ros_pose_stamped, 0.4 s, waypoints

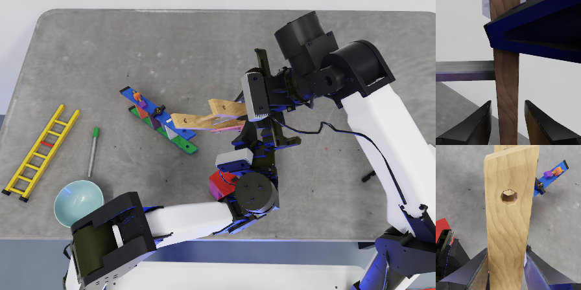R 323 -21 312, 14 60 -79, 93 19 30, 26. L 347 -60 261, 99 3 11, -4 -79 61, 25. Camera 13 15 839, 41 1 -91, 2 -100 0
right_pose: {position: {x: 0.3232, y: -0.0212, z: 0.3118}, orientation: {x: -0.563, y: -0.760, z: -0.296, w: 0.131}}
right_gripper: {position: 0.0257}
left_pose: {position: {x: 0.3469, y: -0.0595, z: 0.2606}, orientation: {x: 0.628, y: 0.228, z: 0.707, w: 0.232}}
left_gripper: {position: 0.0252}

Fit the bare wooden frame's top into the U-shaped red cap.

right_pose: {position: {x: 0.3684, y: -0.0787, z: 0.3139}, orientation: {x: -0.637, y: -0.683, z: -0.334, w: 0.127}}
right_gripper: {position: 0.0000}
left_pose: {position: {x: 0.3214, y: -0.0608, z: 0.2609}, orientation: {x: 0.628, y: 0.230, z: 0.706, w: 0.232}}
left_gripper: {position: 0.0264}
